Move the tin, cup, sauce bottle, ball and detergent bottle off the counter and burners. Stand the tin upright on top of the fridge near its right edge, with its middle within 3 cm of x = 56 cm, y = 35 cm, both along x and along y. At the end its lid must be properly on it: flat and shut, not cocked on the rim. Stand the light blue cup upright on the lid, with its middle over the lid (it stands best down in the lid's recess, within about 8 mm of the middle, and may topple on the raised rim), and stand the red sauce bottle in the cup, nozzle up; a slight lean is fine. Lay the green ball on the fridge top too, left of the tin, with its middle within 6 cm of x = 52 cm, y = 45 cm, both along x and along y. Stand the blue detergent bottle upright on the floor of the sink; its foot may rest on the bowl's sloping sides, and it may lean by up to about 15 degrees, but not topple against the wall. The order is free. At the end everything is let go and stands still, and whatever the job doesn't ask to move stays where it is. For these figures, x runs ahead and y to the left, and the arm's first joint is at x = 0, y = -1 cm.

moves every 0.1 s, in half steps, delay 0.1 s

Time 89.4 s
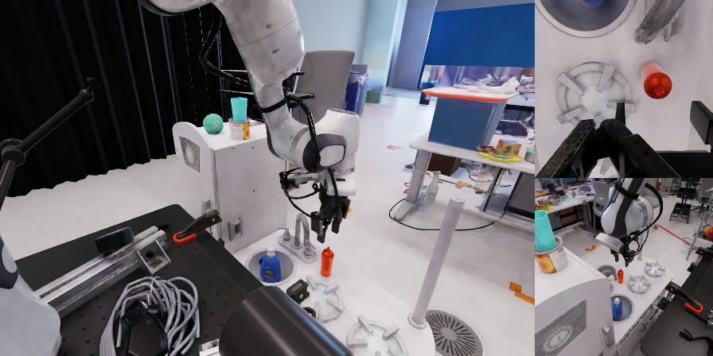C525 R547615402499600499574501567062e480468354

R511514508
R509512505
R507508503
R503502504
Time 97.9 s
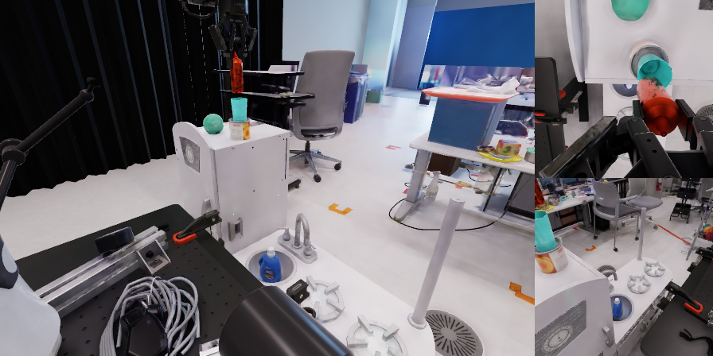C525 R483505449501600498574501567034e440419339

R498504514
R497504510
R497504508
R499502506
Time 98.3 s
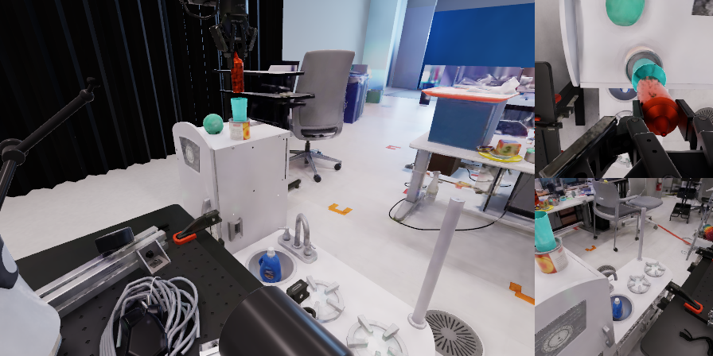C525 R483506450501600500574500567034e440419339

hold
hold
R500496502
hold
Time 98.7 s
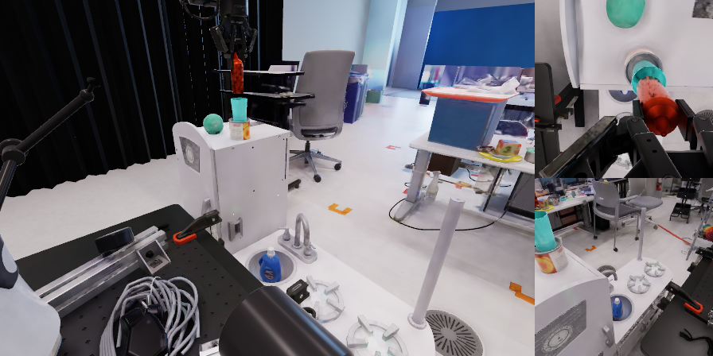C525 R483506451500600500573500568034e441419340

hold
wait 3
R502514498
R502528500
R502542502
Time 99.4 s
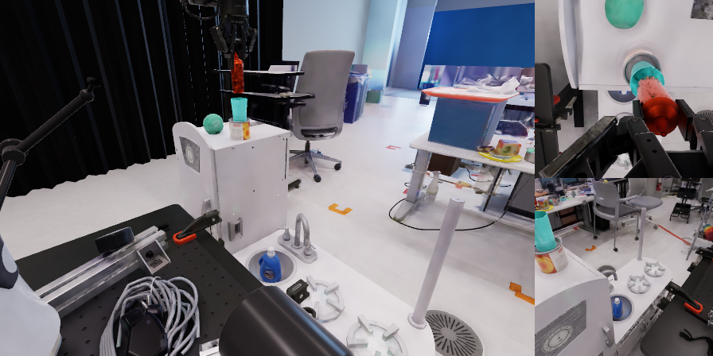C525 R483507451500600500573500568034e441420341

R502552502
R501556504
R500558500
R498556498
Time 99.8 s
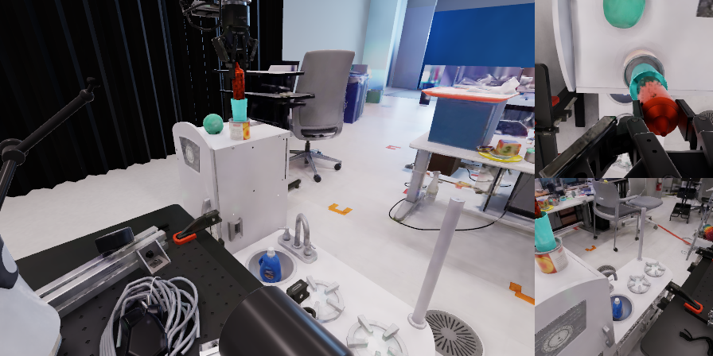C525 R484513451500600498573501568034e441422343

R497554496
R497550494
R497546494
R497536494
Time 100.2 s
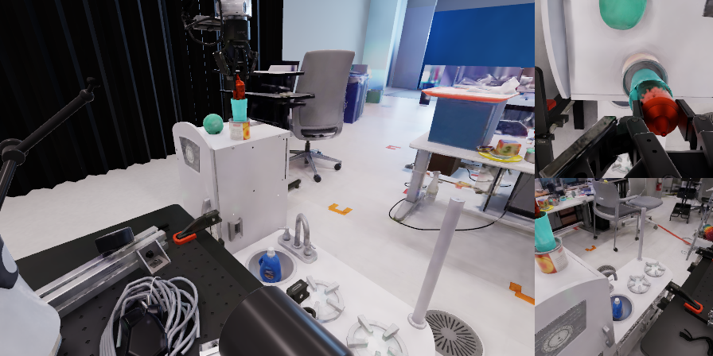C525 R484522452500600498573501568034e441423345

R497528494
R497516494
R497510494
R497504494
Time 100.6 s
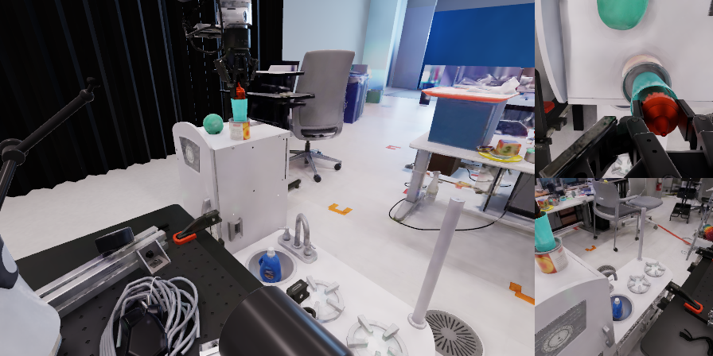C525 R484525452500600498573501568034e442424346

R497504496
R497504494504500499538
R497504494504500499538
R497502494504500499538
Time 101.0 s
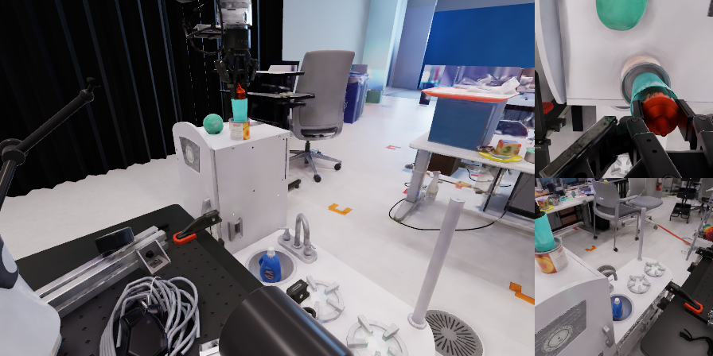C525 R484526452500600499573501568042e442424345

R495500493502500502530
R495494493502500502521
R497492492500500502512
R497492494
